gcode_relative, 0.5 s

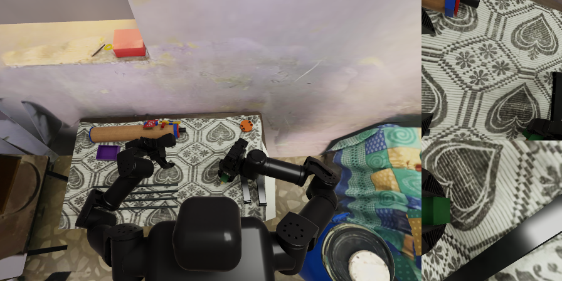R 293 -88 40, -24 15 -96, -55 -83 1, 34. L 398 160 111, 8 -44 -90, -99 -16 -1, 94. Camera 72 -13 1153, 35 -1 -94, -4 -100 -1

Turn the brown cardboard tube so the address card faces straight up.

T1 G91 G1 X-9.6 Y-0.1 Z0.5 A0.0 B0.5 C20.0 S18.4
T2 G91 G1 X68.6 Y91.2 Z12.5 A7.6 B1.2 C-3.7 S94.1
